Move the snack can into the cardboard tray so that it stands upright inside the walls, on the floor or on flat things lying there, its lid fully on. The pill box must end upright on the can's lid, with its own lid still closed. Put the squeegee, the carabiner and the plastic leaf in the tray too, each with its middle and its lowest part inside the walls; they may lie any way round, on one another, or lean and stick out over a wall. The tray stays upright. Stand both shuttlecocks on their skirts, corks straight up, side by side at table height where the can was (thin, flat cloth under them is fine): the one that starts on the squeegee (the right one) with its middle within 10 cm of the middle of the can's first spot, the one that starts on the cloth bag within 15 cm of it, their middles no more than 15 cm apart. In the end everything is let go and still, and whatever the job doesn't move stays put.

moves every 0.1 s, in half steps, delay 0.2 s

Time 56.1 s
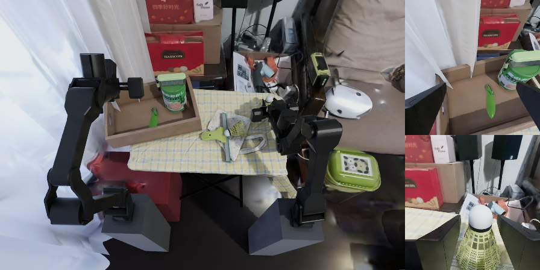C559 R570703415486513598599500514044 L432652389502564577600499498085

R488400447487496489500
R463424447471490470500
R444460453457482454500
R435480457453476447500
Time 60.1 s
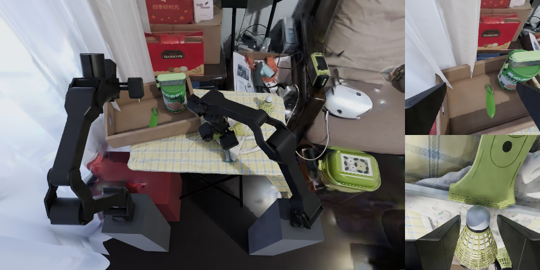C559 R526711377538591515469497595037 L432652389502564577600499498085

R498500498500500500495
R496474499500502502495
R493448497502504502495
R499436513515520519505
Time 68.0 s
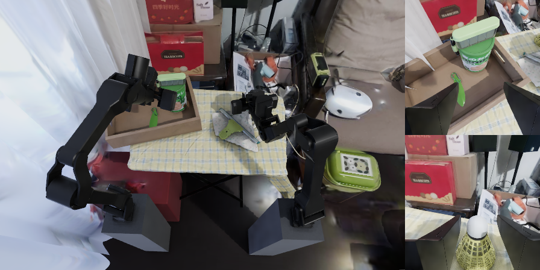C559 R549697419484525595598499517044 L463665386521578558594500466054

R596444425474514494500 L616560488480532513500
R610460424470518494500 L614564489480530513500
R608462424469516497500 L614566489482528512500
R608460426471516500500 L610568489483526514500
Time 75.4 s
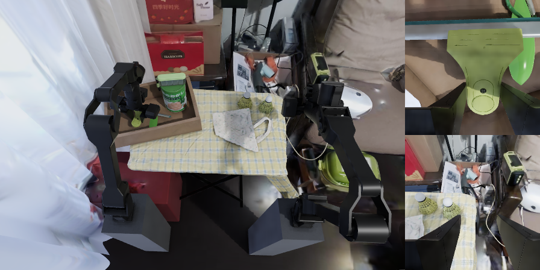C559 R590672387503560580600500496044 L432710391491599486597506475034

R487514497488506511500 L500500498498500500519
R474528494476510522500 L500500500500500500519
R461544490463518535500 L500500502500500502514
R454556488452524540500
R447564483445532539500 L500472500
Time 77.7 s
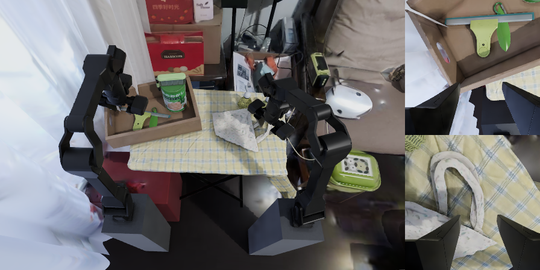C559 R564710379500600499563499422044 L429676377490599511597512477051

R500542498
R500522500
R500508498
hold
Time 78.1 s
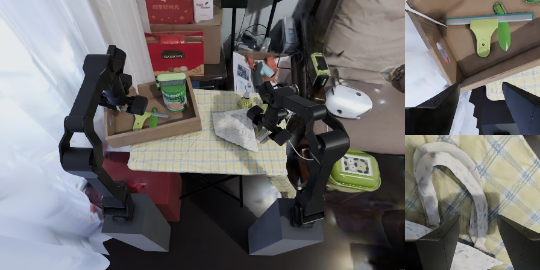C559 R564718378499600500563501423044 L429676377490599511597512477051

hold
R500500500500500500495
R500500500500500500495
R502500500500500498495
R500500500500500500495
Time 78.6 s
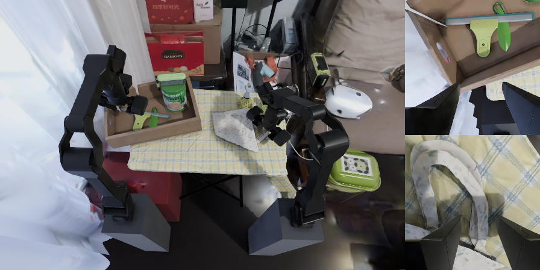C559 R564719378499600500563501423038 L429676377490599511597512477051

R500500500500500500495
R500502500500500500495
R500500502502500500495
R500500500500500500495
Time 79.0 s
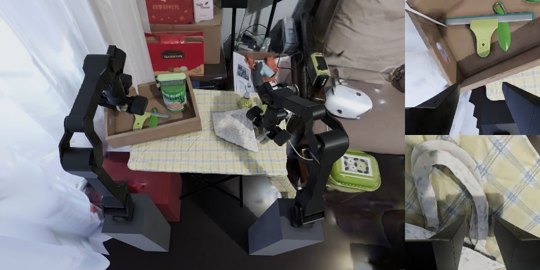C559 R564719378499600500563501423030 L429676377490599511597512477051

R500500498500500500495
R500500500500500500495
R500502500500500500495
R500500502500500500495
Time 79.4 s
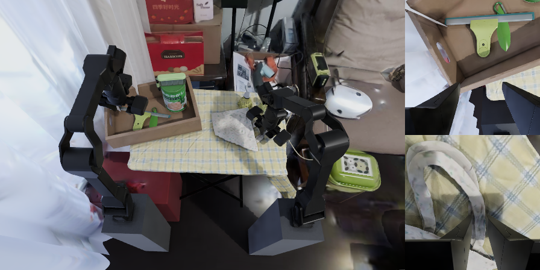C559 R564719378499600500563501423018 L429676377490599511597512477051

R500498500500500500495
R500500500500500500495
R500500500500500500495
R500500500500500500495
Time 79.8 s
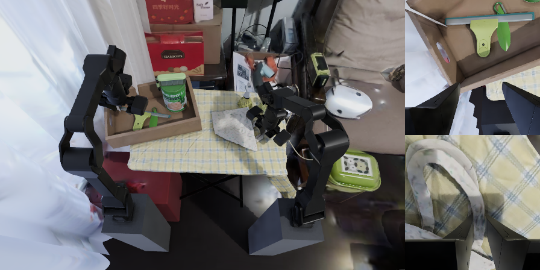C559 R564719378499600500563501423012 L429676377490599511597512477051

R500502498500500500495
R500500498500500500495
R500500500500500500508
hold
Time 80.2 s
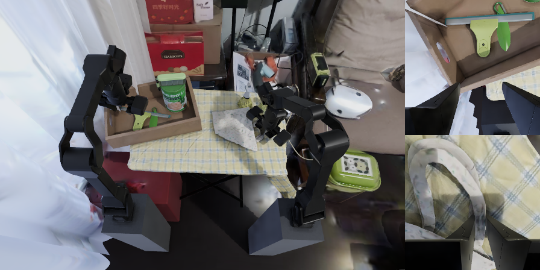C559 R564719378499600500563501423009 L429676377490599511597512477051

hold
hold
hold
hold
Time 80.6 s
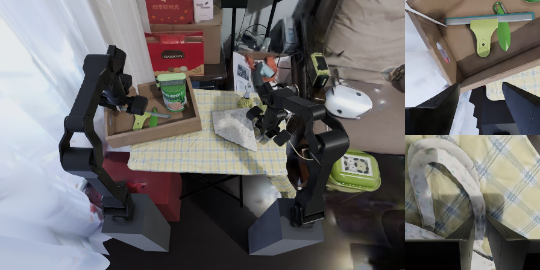C559 R564719378499600500563501423010 L429676377490599511597512477051

hold
R489500486500512500500
R477500472500522500500
R469502464498530498500
R469500464500530500500
R469500462500532500500
R469502462500530500500
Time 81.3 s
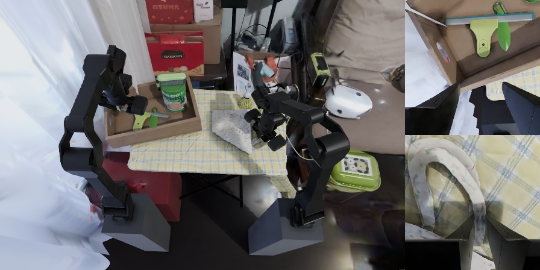C559 R560719373500600500551500414010 L429676377490599511597512477051

R467502464500530500500
R467500462500530500500
R469500464500530500500
R472500467500528500500
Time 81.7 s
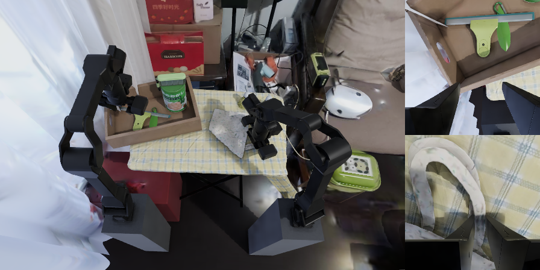C559 R553719365501600501532500405010 L429676377490599511597512477051

R485500481500516500500
R497500495
hold
hold
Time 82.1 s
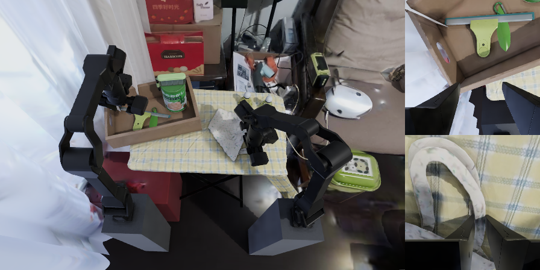C559 R549719360502600501517500401010 L429676377490599511597512477051

hold
hold
R500500500500500498522
R500500500500500500522
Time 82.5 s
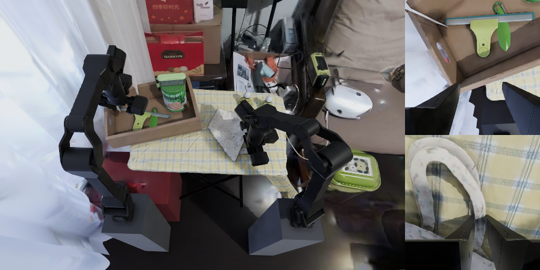C559 R549719360502600501517501402010 L429676377490599511597512477051

R500500500500500500512
hold
hold
hold
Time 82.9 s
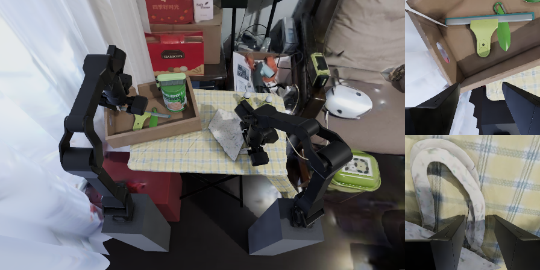C559 R549719360502600501517501402032 L429676377490599511597512477051

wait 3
R500472500
R500442502502498500500
R516420507511474504500
R531414509520450506500
R542428515528434504500
